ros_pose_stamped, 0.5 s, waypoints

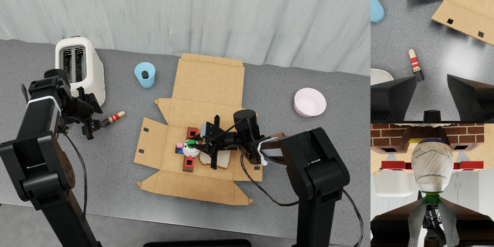R 359 16 112, 11 93 -36, -99 13 4, 18. L 436 306 134, 15 -35 -92, -96 -26 -5, 46. Camera 60 52 956, 40 -2 -92, -2 -100 1
right_pose: {position: {x: 0.3589, y: 0.0156, z: 0.1117}, orientation: {x: -0.536, y: 0.628, z: 0.383, w: 0.415}}
right_gripper: {position: 0.0176}
left_pose: {position: {x: 0.4359, y: 0.3063, z: 0.1339}, orientation: {x: 0.777, y: -0.599, z: 0.168, w: 0.096}}
left_gripper: {position: 0.0464}

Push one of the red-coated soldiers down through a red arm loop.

right_pose: {position: {x: 0.3657, y: 0.0154, z: 0.1136}, orientation: {x: -0.538, y: 0.623, z: 0.371, w: 0.430}}
right_gripper: {position: 0.0000}
left_pose: {position: {x: 0.4581, y: 0.3482, z: 0.0635}, orientation: {x: 0.856, y: -0.466, z: 0.200, w: 0.100}}
left_gripper: {position: 0.0459}
